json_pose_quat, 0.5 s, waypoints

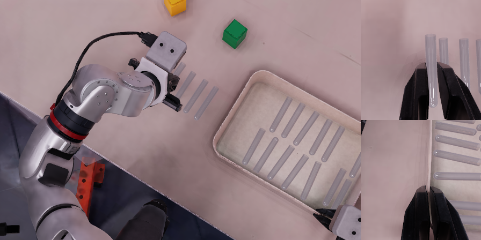R 246 -128 43, 5 76 -65, 99 4 13, 4. L 334 207 36, 56 -12 -82, -7 -99 9, 11. Camera 70 41 922, 22 13 -97, 49 -87 0
{"right": {"position": [0.246, -0.128, 0.043], "rotation": [0.259, -0.610, -0.672, -0.330], "gripper": 0.004}, "left": {"position": [0.334, 0.207, 0.036], "rotation": [0.054, 0.954, -0.020, 0.295], "gripper": 0.011}}

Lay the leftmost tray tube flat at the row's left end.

{"right": {"rotation": [0.259, -0.609, -0.673, -0.329], "gripper": 0.000}, "left": {"position": [0.335, 0.210, 0.038], "rotation": [0.049, 0.953, -0.017, 0.299], "gripper": 0.000}}
